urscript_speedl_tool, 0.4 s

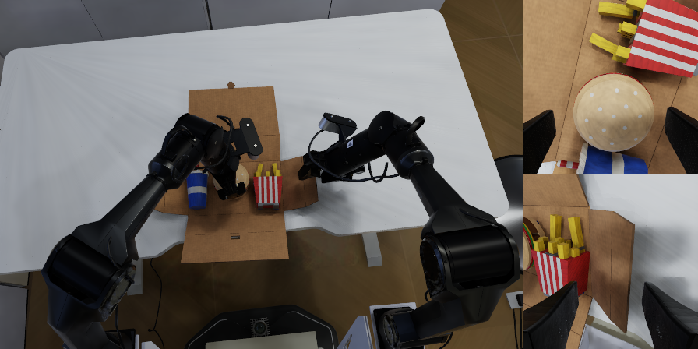R 105 787 298, -50 86 -2, 86 50 5, 54. L -75 778 302, 15 98 9, 32 4 -95, 92. Camera 854, -1 93 36, 100 1 0

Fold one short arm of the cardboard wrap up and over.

speedl(in_tool([0.001, 0.002, 0.024, 0.00, -0.01, 0.00]), a=5) # right
rq_move(128) # right
speedl(in_tool([-0.060, -0.116, -0.023, 0.06, 0.37, -0.06]), a=5) # left
rq_move(28) # left
